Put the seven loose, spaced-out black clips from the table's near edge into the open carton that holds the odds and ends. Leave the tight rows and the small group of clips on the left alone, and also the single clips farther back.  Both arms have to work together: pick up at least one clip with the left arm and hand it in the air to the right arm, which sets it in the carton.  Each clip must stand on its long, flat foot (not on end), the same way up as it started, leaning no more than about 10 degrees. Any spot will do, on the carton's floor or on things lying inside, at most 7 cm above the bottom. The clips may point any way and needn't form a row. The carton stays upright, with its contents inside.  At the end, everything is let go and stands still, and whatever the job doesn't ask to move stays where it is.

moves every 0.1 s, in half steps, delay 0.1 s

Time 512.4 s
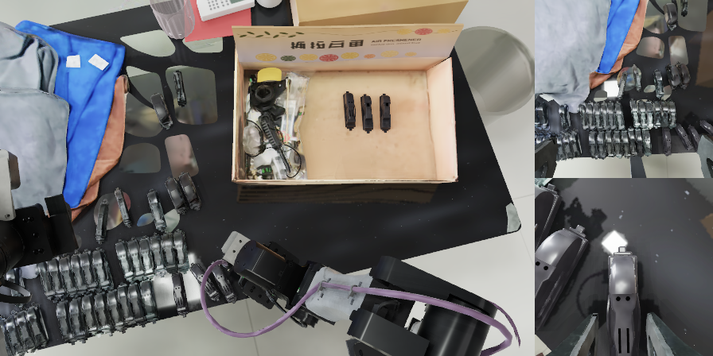C574 R492749275458587525552501585030 L424664282490588547598499521090

R504512499499498497494
R507514498499498496494
R507514498499500496494
R507512498499500496494
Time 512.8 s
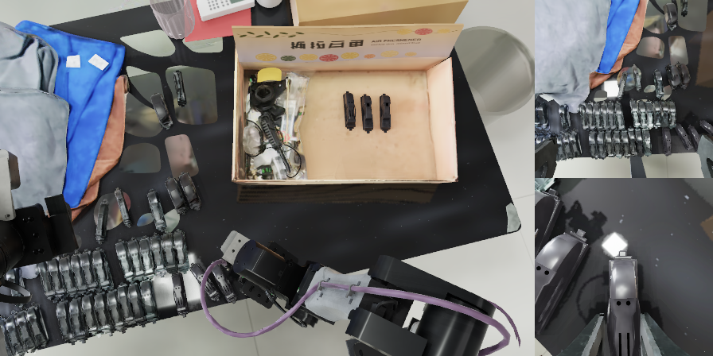C574 R491749275457587526552501585022 L424664282490588547598499521090

R506506500499500497494
R504488499500498500494
R504472499500498500494
R503442497500498500495
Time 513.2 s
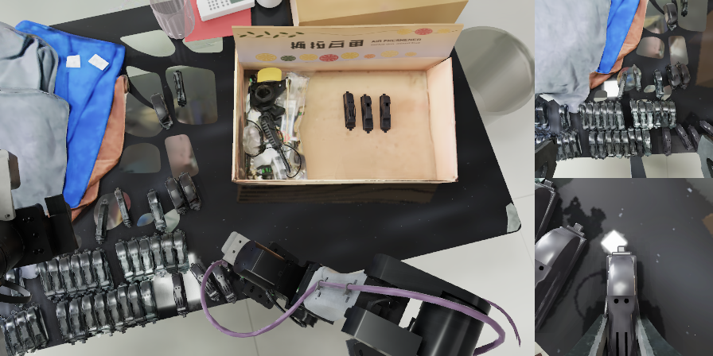C574 R492750275458587525552500585017 L424664282490588547598499521090

R503414497500500500507
R509384511500506500500
R519366527498512499500
R547386563497528497500
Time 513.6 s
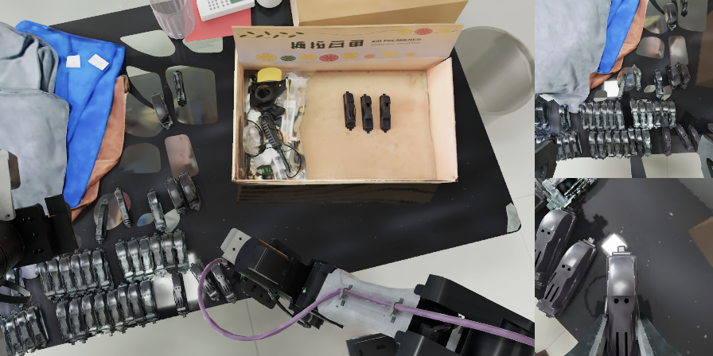C574 R492736276456586527552500585017 L424664282490588547598499521090

R576414591494542492500
R595460610491550489500
R597484617490554491500
R589490623494554494500
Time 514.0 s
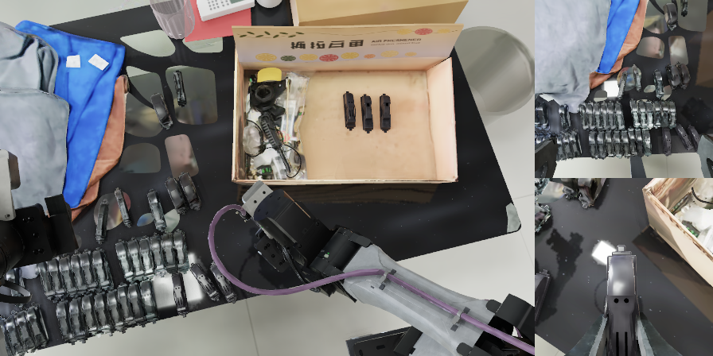C574 R502723293464586536571500570017 L424664282490588547598499521090

R580492631497554497500
R576488636500556500500
R576484642501558503500
R576484644503560503500
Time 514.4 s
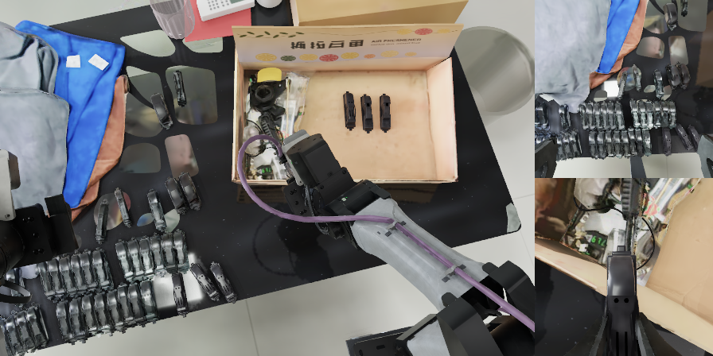C574 R517725313479588542589499546017 L424664282490588547598499521090

R578484645503560503500
R572504636503558503500
R568526629501554503500
R550550600501542503500
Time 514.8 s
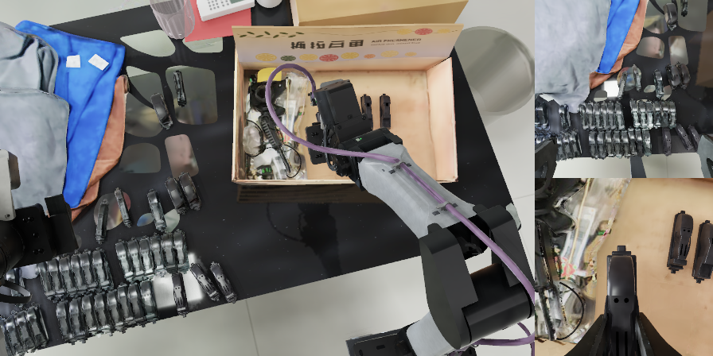C574 R527725334491588547598499521017 L424664282490588547598499521090

R533562580504530501500
R514548555508518502500
R504532547510512503500
R499504542511508504500
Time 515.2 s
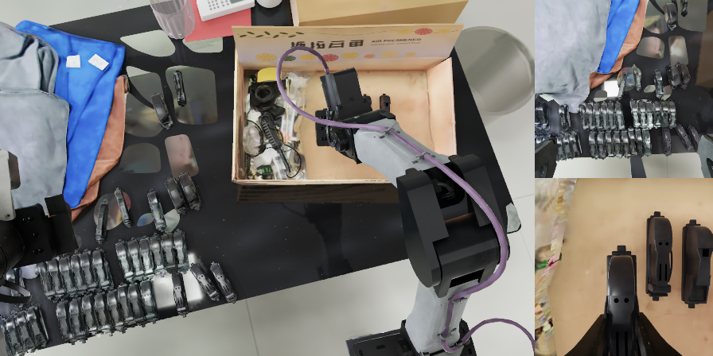C574 R534739345500590544600498505017 L424664282490588547598499521090

R500486538511508504500
R500478532511506504500
R502480526509506505500
R503482522507506504500
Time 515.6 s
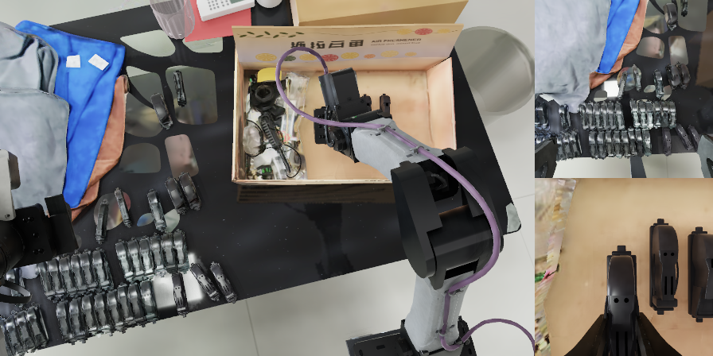C574 R534741347500589546600498504017 L424664282490588547598499521090

R504484520505506504500
R501486517506506502500
R499490510
R499496502
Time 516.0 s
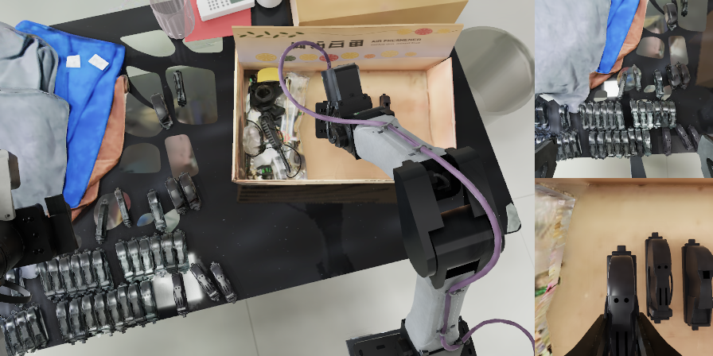C574 R534739350500587549600499502017 L424664282490588547598499521090

hold
hold
hold
R497512501
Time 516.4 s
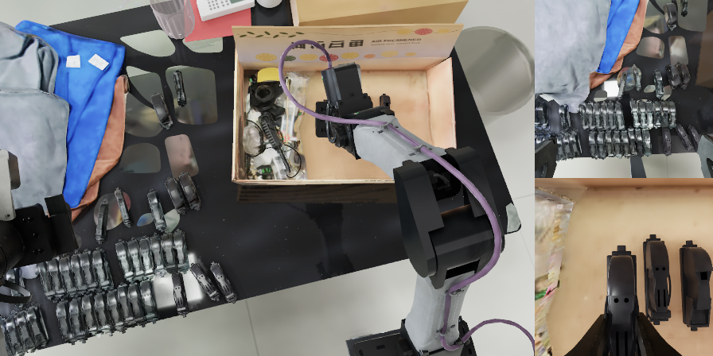C574 R535739350500587549600499501017 L424664282490588547598499521090

R496524505499498502500
R497538510
R497550510
R494546511
R496536513
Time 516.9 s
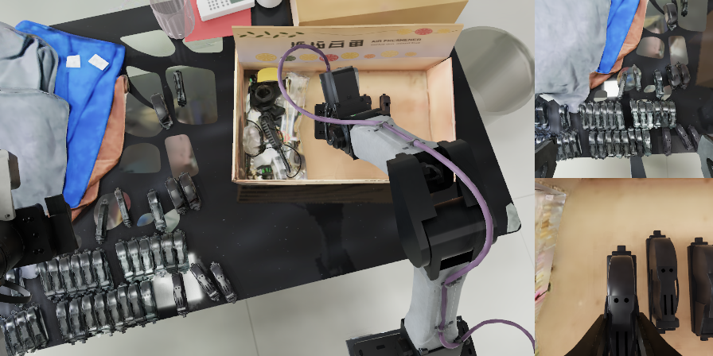C574 R535745350501588548600499501017 L424664282490588547598499521090

R495524515
R496516513
R497510510501498503514
R498508506501498503511
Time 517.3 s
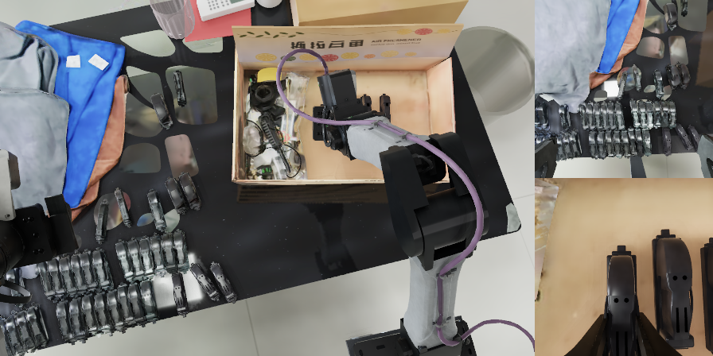C574 R534748352501587548600499501019 L424664282490588547598499521090

R499506504499498502506
R500510500
R500510500
R501512498
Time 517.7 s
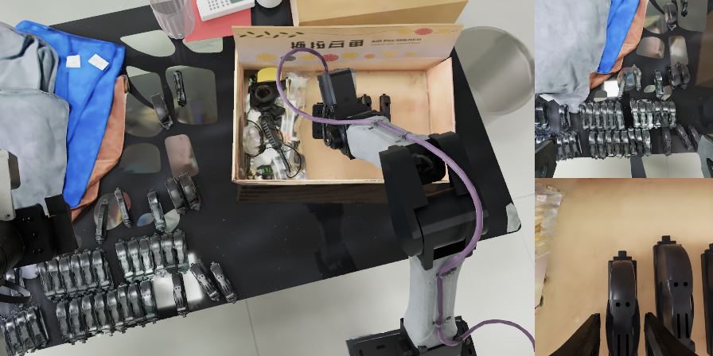C574 R534748352500587549600499501028 L424664282490588547598499521090

R499486491
R499458485
R496418472
R493380462
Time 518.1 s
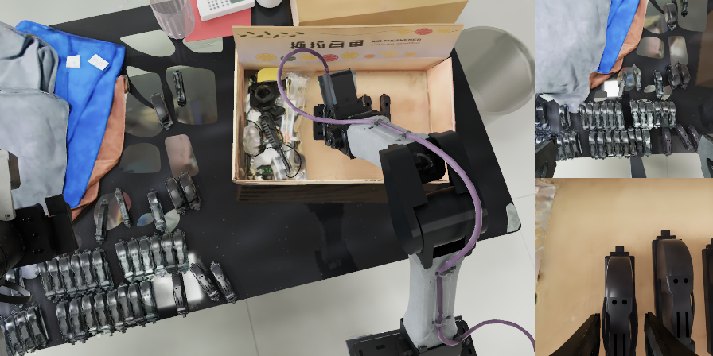C574 R534749352500588548600499500028 L424664282490588547598499521090

R480360433501492503500
R469368400498488499500
R447418357490482497500
R435458336487478496500
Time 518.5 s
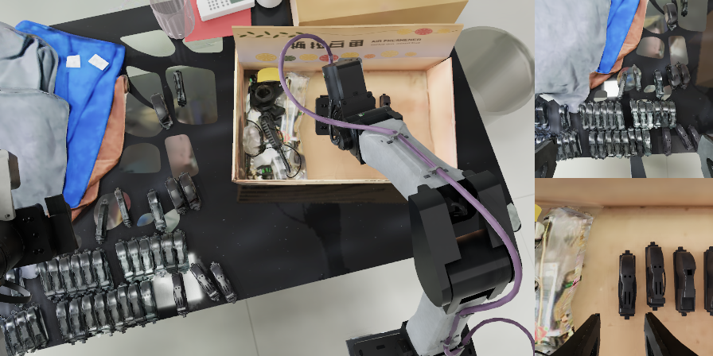C574 R531726346497585553600501504028 L424664282490588547598499521090

R435492328485478493500
R438504331487480494500
R440500340491482495500
R440496346495482496500
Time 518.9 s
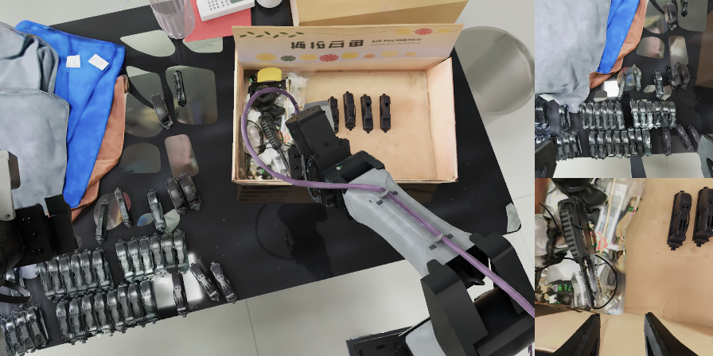C574 R518723320490588547598501520028 L424664282490588547598499521090

R443496351497484497500
R445498350497486495500
R449500351496486494500
R453502353496488494500
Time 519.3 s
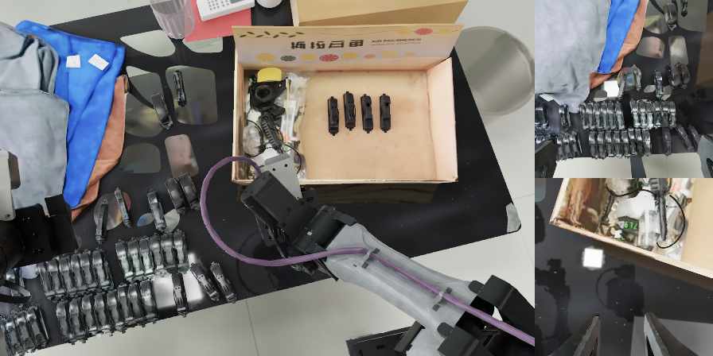C574 R503722296482589543593502535028 L424664282490588547598499521090

R458502356498490493500
R459504359498490493500
R458522375500492494500
R453542392500492494500
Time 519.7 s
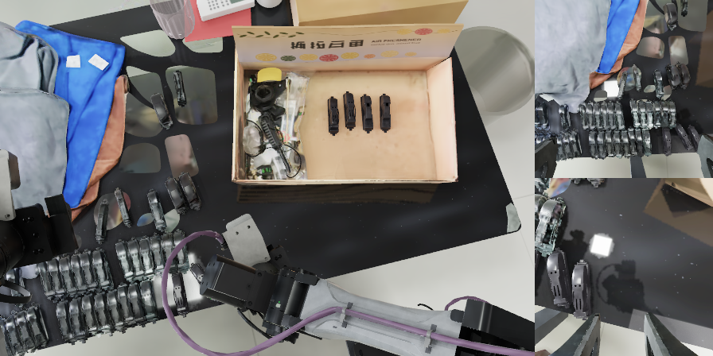C574 R491723271477590538587502549028 L424664282490588547598499521090

R464566434
R472578468503502499500
R482564498505506504500
R491552510506504506500
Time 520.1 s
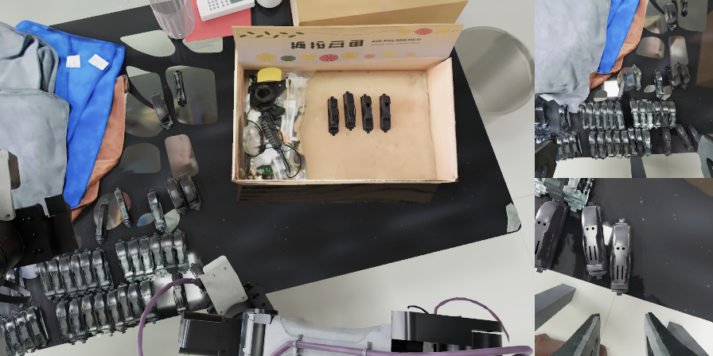C574 R484734259479592534585499553028 L424664282490588547598499521090

R501530511507504504500
R504512508506502502500
R508502507506502500500
R513502506505502497500
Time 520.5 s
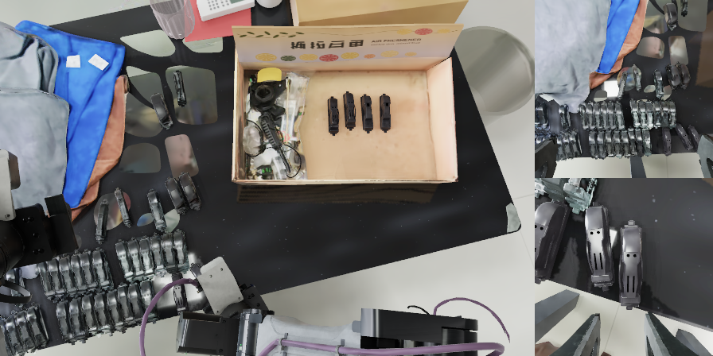C574 R482739259477591535585502553028 L424664282490588547598499521090

R517502505505502497500
R517504505506502496500
R518504504506502496500
R511500504
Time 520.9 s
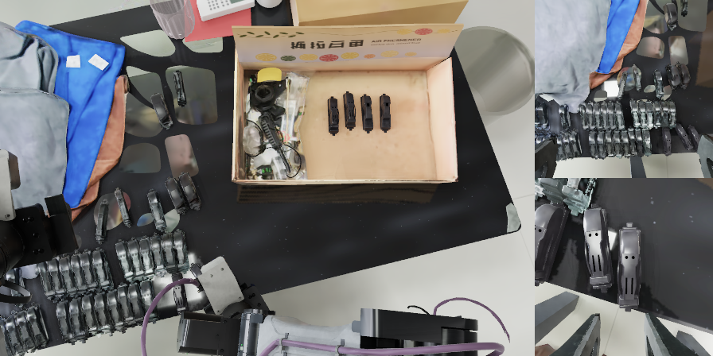C574 R483739260477590536585501552028 L424664282490588547598499521090

R510500501
R506500500
R504498499
hold
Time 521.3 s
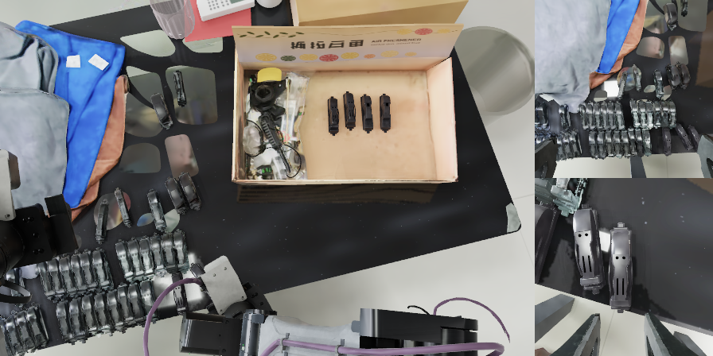C574 R484739260478590538586499551028 L424664282490588547598499521090

hold
hold
R498496499
R498496499
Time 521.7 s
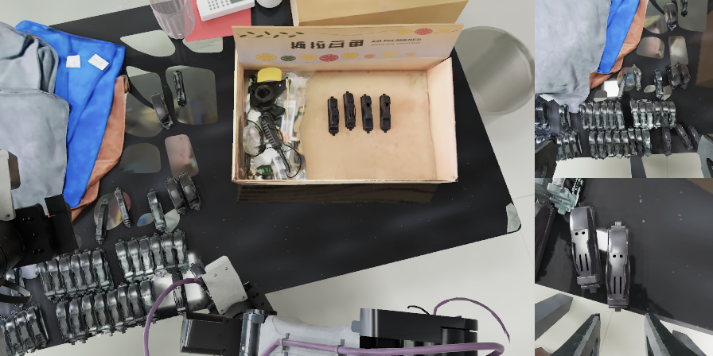C574 R484739260479590538586499551028 L424664282490588547598499521090

R496496499
R496498499
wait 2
R495512503
R492526506497502501500
R489540507
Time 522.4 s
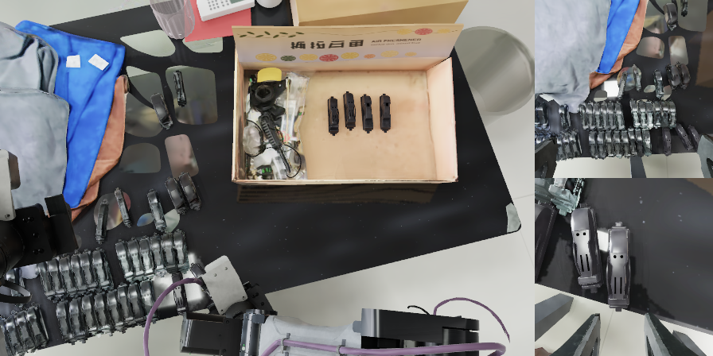C574 R484739260479590538586499551028 L424664282490588547598499521090

R489556507498502499500
R493558508
R493554508
R494542506
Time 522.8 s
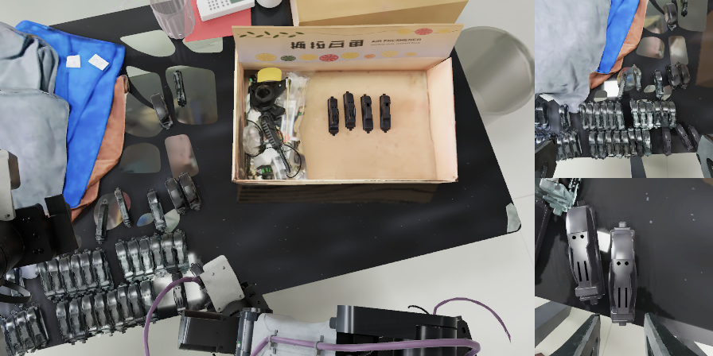C574 R483745261479590538586499550028 L424664282490588547598499521090

R494536504
R497526501
R502522501
R504520499497500497495
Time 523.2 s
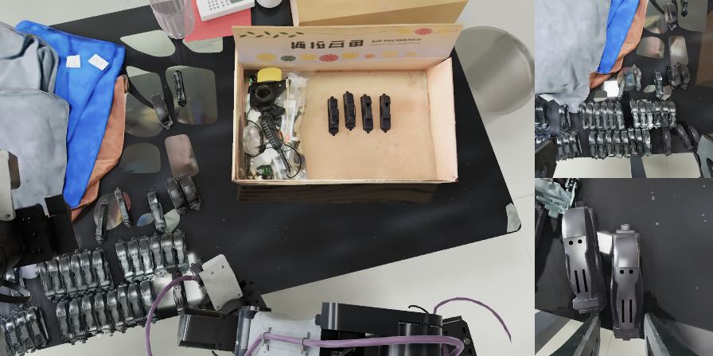C574 R481747262477590538587501550028 L424664282490588547598499521090

R506520500497500497495
R506520500497500497494
R506520500497498497494
R507518498497498497494
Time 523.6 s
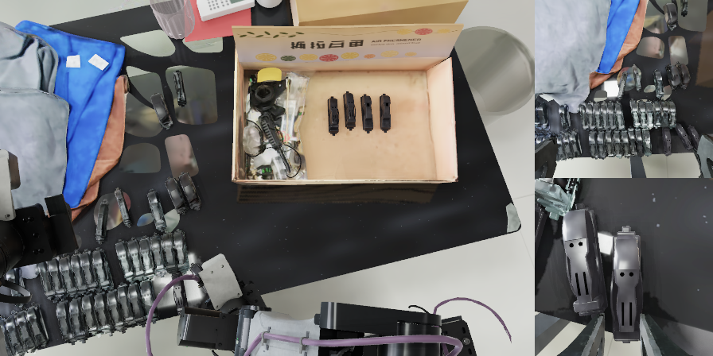C574 R481748262477589538587501549021 L424664282490588547598499521090

R503510497499498497494
R499490496498498499494
R499474496498498499494
R501444496498498499495
